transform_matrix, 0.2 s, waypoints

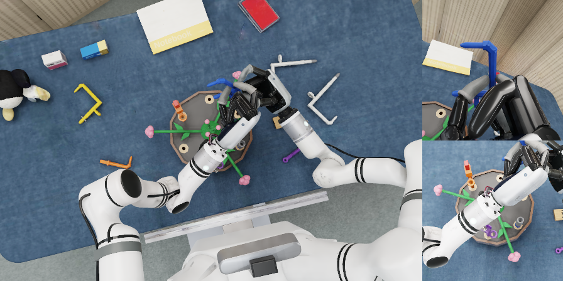R 399 -78 285, 7 68 73, 100 -3 -7, 27, tips -21 100 117, -37 124 138, -30 83 79, -44 83 63, -60 81 54. L 404 -52 317, 94 -15 -31, 2 -88 47, 9, tips 14 101 114, 41 112 136, 32 81 77, 43 81 61, 56 86 48. Camera 225 42 1008, 10 -2 -99, -24 -97 0
right matrix: 0.027 0.997 0.075 0.399 -0.728 -0.032 0.684 -0.078 0.685 -0.073 0.725 0.285; gripper: 0.027; thumb: -0.021 0.100 0.117; index: -0.037 0.124 0.138; middle: -0.030 0.083 0.079; ring: -0.044 0.083 0.063; little: -0.060 0.081 0.054
left matrix: 0.341 0.016 0.940 0.404 0.444 -0.884 -0.146 -0.052 0.829 0.467 -0.308 0.317; gripper: 0.009; thumb: 0.014 0.101 0.114; index: 0.041 0.112 0.136; middle: 0.032 0.081 0.077; ring: 0.043 0.081 0.061; little: 0.056 0.086 0.048

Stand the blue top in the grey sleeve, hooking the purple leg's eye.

right matrix: 0.041 0.997 0.064 0.400 -0.728 -0.014 0.685 -0.071 0.684 -0.074 0.725 0.285; gripper: 0.024; thumb: -0.021 0.101 0.117; index: -0.037 0.125 0.139
left matrix: 0.341 0.015 0.940 0.404 0.444 -0.884 -0.147 -0.052 0.829 0.467 -0.308 0.316; gripper: 0.000; thumb: 0.015 0.101 0.114
